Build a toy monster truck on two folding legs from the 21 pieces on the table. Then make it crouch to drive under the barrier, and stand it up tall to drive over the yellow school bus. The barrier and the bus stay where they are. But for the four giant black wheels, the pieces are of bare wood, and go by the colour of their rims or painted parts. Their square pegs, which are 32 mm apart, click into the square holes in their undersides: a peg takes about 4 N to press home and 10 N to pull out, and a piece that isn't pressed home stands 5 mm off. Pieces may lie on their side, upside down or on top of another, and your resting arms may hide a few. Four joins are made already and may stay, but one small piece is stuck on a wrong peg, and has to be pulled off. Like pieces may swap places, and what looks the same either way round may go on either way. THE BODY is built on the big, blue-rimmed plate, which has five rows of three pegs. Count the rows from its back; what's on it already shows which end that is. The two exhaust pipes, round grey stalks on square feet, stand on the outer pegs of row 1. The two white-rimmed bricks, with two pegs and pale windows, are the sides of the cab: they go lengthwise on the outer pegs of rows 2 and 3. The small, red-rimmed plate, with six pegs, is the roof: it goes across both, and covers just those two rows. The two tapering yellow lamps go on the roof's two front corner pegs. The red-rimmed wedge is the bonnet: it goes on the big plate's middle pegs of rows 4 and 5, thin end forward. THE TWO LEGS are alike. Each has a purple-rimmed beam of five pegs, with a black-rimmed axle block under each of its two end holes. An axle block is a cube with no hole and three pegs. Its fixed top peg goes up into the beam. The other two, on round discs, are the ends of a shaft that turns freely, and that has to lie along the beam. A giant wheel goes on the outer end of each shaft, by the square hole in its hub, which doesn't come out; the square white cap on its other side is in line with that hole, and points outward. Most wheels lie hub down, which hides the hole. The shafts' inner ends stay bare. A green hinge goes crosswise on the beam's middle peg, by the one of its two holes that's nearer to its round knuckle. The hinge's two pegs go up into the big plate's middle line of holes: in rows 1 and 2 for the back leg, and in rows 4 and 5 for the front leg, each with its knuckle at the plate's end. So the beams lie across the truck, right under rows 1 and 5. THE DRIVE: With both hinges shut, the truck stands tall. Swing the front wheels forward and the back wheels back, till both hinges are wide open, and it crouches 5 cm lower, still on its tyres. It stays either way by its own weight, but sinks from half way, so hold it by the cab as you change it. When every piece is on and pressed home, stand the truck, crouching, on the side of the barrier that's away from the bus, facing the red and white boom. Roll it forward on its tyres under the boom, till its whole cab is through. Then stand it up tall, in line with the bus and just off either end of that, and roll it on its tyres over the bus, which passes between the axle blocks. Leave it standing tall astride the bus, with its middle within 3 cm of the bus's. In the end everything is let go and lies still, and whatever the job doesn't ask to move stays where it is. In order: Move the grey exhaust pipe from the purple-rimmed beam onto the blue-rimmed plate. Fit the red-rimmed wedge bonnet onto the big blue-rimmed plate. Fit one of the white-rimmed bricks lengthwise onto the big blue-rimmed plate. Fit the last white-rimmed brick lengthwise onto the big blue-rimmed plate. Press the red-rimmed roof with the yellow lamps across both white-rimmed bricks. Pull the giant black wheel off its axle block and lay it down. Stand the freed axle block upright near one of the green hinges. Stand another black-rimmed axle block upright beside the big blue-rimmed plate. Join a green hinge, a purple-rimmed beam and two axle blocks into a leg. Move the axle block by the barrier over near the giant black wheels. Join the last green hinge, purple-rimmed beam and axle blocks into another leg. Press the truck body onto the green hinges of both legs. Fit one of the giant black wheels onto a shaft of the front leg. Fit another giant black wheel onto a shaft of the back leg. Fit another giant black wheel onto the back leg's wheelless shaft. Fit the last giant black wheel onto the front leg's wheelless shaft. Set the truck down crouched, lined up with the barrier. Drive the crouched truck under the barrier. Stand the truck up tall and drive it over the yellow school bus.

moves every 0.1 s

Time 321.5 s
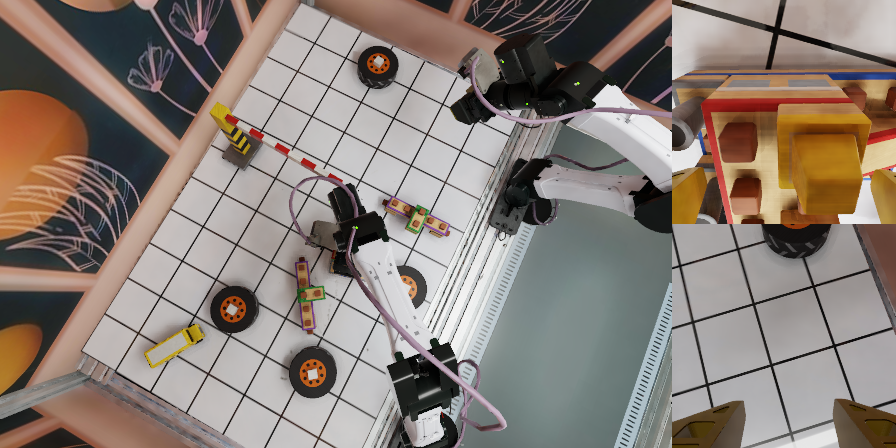C579 R571687355457582539569501573047 L513715280496600507525494597082

L504512494497499498500
L503510495
L503506497
L502502499
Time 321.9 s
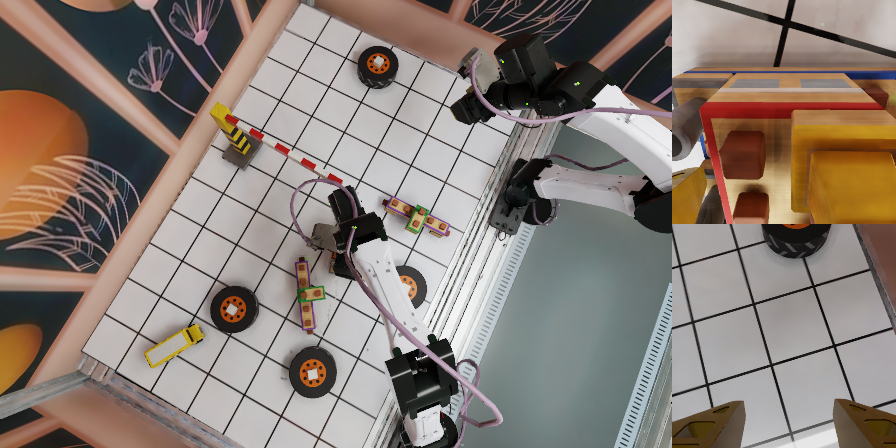C579 R571687355457582539569501573047 L514718279497600504525497597082

hold
hold
hold
hold
L501499500501500500468
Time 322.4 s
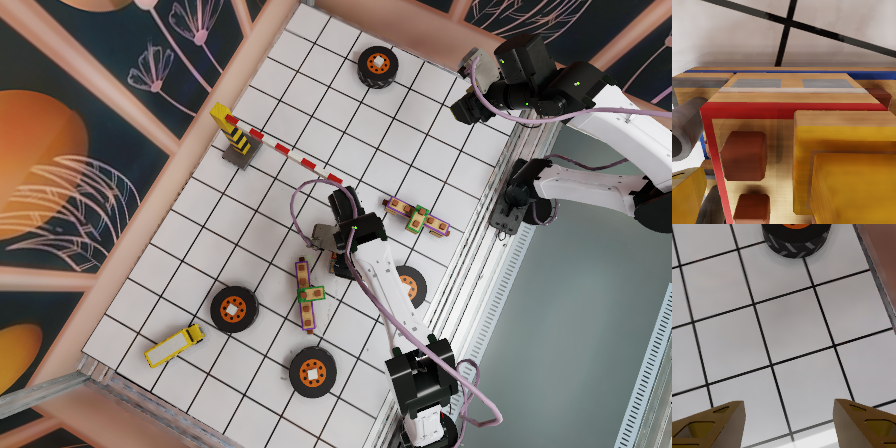C579 R571687355457582539569501573047 L514718279497600504525497597075

L501499500501500500468
L501499500501500500482
L501499500500500500488
L501499500500500500488
L500498500500500500488
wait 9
L503485491496500499490
